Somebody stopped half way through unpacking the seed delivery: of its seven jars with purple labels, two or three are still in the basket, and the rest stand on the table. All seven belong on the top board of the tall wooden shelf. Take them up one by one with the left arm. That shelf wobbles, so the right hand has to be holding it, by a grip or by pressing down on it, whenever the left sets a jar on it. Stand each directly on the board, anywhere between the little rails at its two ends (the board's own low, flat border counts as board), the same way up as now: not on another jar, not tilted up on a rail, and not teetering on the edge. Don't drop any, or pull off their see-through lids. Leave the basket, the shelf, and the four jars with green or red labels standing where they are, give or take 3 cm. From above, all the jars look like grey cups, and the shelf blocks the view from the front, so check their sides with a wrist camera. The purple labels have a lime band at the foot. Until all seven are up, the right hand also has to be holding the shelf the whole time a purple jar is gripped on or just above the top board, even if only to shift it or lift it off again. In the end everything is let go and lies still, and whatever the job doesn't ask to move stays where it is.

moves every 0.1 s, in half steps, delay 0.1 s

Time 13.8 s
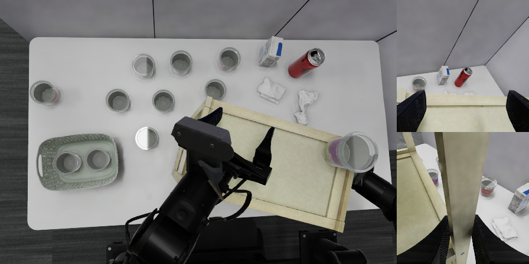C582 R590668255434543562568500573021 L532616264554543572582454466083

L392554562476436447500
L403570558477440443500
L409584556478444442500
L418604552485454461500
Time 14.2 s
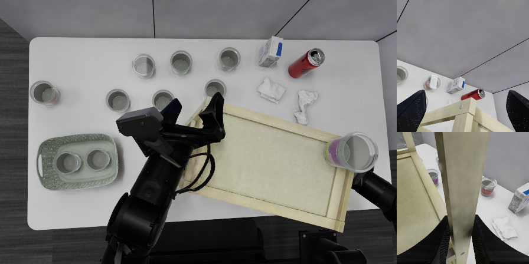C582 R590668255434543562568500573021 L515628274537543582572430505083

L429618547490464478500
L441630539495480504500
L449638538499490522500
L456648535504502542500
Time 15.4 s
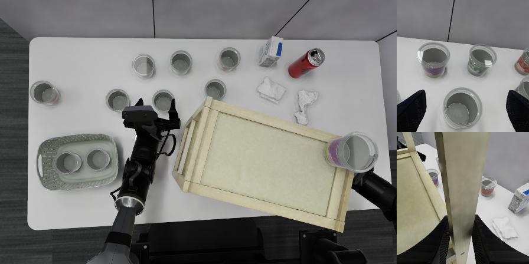C582 R590668255434543562568500573021 L496705286514556582599486492083

L520564496511526530500
L516530497508516518500
L512512497506510508500
L507502497503504503500
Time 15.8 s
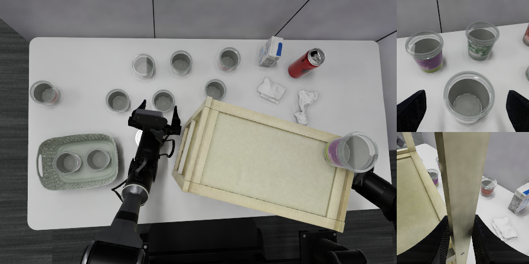C582 R590668255434543562568500573021 L498712285516555582598499482083

L505502496
L504502494
L502502495
L502502495
L502502495
L502502495
L502502495
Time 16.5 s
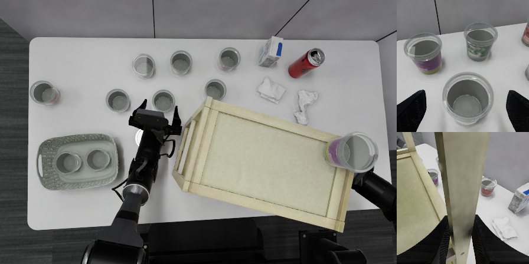C582 R590668255434543562568500573021 L499712285516554583598499481083

L503502497
hold
hold
hold
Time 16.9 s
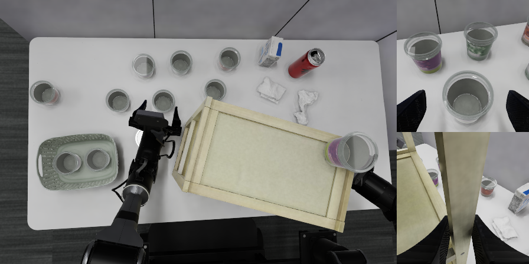C582 R590668255434543562568500573021 L498713285516554583598499481083

hold
L504512509
L507524521
L509534531501502502500
L513534538
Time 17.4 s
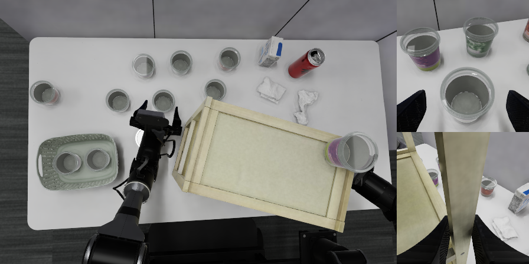C582 R590668255434543562568500573021 L499717287516555582598499481083

L510528537
L510524533503502501500
L507514525
L506506519
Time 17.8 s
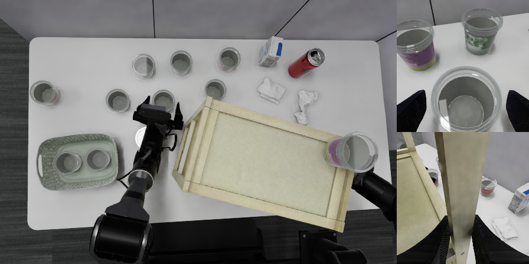C582 R590668255434543562568500573021 L500723290516555582598499481083

L504500514503502501471
L502494510503502501471
L502492510503502501485
L501492508502500499491
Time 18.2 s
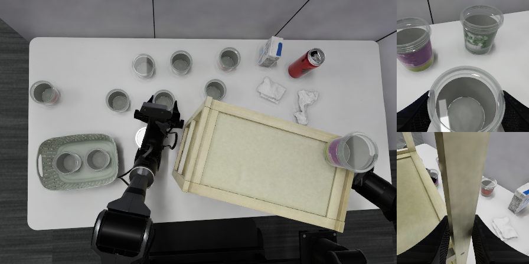C582 R590668255434543562568500573021 L501724291517556581598500480064

L501492508502500499491
L500494509502500499491
L500494509
L500492509
L499468507
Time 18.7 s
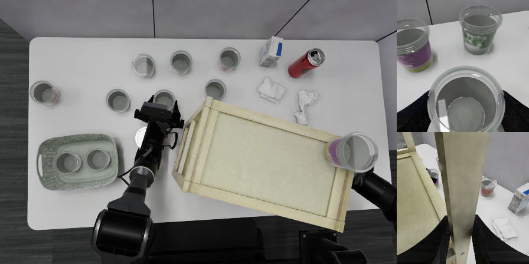C582 R590668255434543562568500573021 L501724292517555581598500479064

L499446507
L489400505505502502490
L481362502507506506490
L466340489505500506490
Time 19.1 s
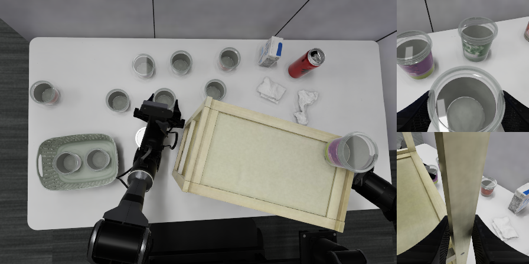C582 R590668255434543562568500573021 L501715291518555582597501477064

L451334478502492504490
L447340460498484501490
L449344449495480498490
L456348436496482495490
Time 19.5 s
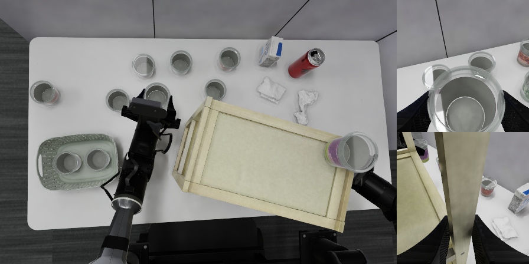C582 R590668255434543562568500573021 L496689288515554583598504480064

L460348430495484494490
L468350424498490496490
L477350418499494498490
L487350416502500499490
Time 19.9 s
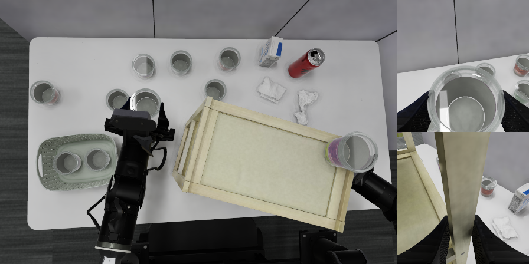C582 R590668255434543562568500573021 L491664277510554583599502487064

L494348417504504500490
L510348419507510501490
L523350420510516502490
L545352425511522500490
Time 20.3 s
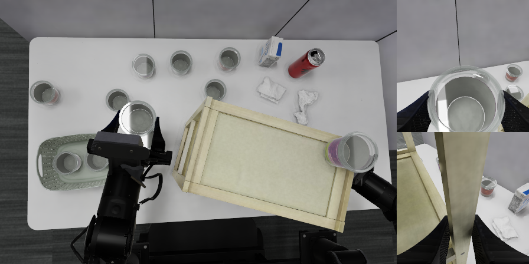C582 R590668255434543562568500573021 L490639265512551585599504484064

L560356429513526499490
L590374436509536496490
L609394440506542493490
L634436451494546496490
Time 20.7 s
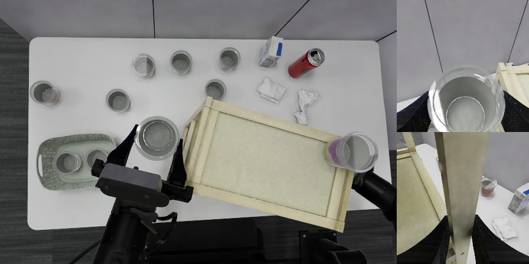C582 R590668255434543562568500573021 L502615255527543586595504468064

L653472460486550498490
L660500466480548500490
L661512468481544502490
L651516470486538502490
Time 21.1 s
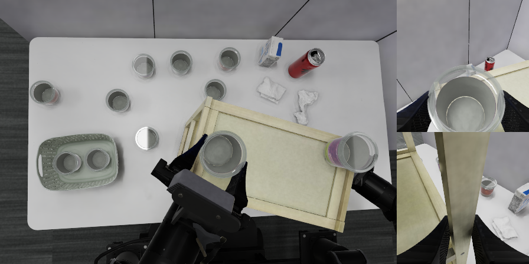C582 R590668255434543562568500573021 L528609250550547573582502443064

L638516471491532504490
L602512479495522504490
L571508483497514503490
L533502492498506501490
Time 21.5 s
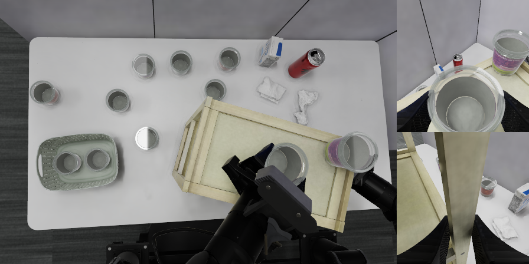C582 R590668255434543562568500573021 L551612245562551560569500428064

L508496494
L498494496
L497492497
L495494498
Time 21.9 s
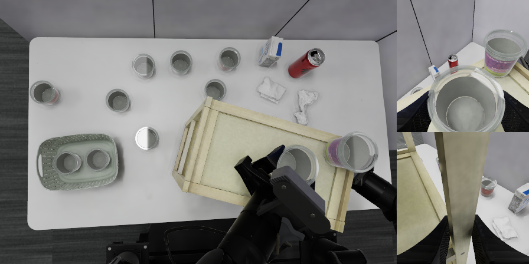C582 R590668255434543562568500573021 L554613245563552558568500427064

L495496498
L495496498
L495496498
L495496498
L495496498
L495496498
L496496500
L497498499
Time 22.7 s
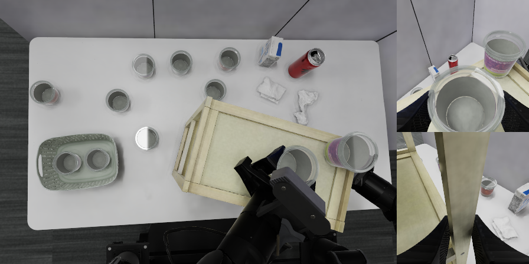C582 R590668255434543562568500573021 L554612245563552558568500427064

hold
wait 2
L515502515
L531504530
L539516539
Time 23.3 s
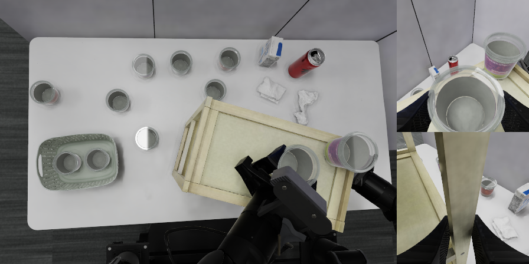C582 R590668255434543562568500573021 L555612246563551559568500427064

L540530541497498503490
L530536533495498504490
L521534523497498503490
L509524516496498502490
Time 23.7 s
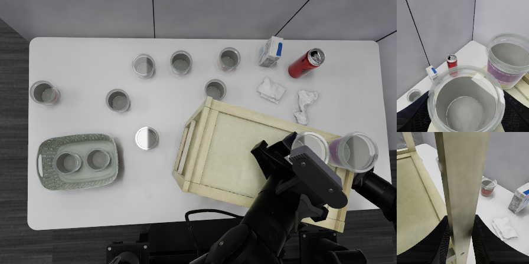C582 R590668255434543562568500573021 L562618251561555557568500427064

L503518512
L501510508500500500516
L501506506500500500516
L500502504500500500510
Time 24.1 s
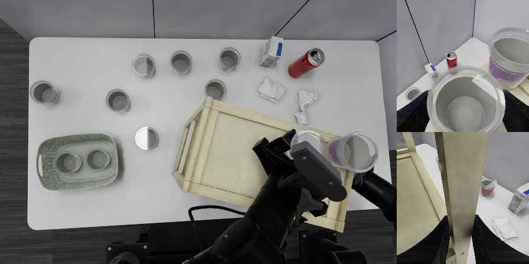C582 R590668255434543562568500573021 L563620252560556557569500427073

L498502505
L498502505
L498502505
L484486489502500499500
L470468476503500497500
L440458470491496475500
L417452467480490454500
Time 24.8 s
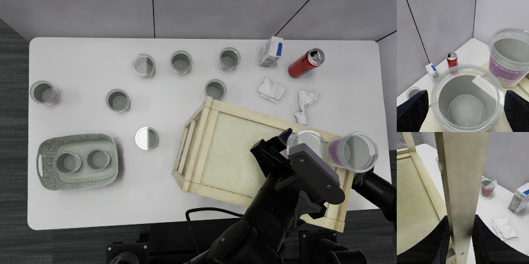C582 R590668255434543562568500573021 L560619250561555557569499428078

L387470493476474447500
L371484520481458447500
L360506545488446457500
L358520559493440464500
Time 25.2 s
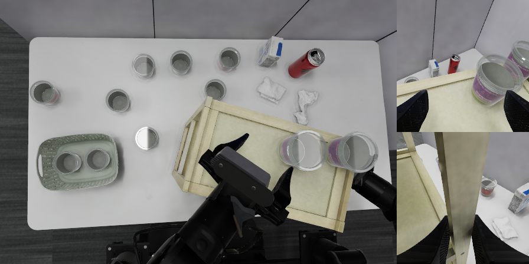C582 R590668255434543562568500573021 L540615250563546562577473442078

L360532565494436468512
L362540568497436469512
L367552570501438473506
L369562574504442479500
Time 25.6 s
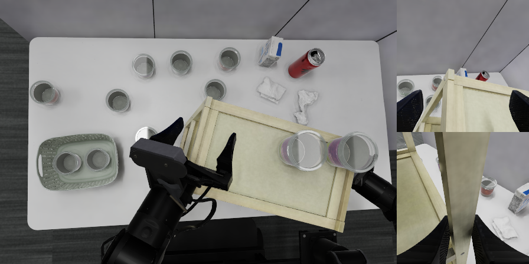C582 R590668255434543562568500573021 L517622261544541580587457475089

L384578574507454497500
L397590572509464511500
L418606572509480531500
L433622576505490541500
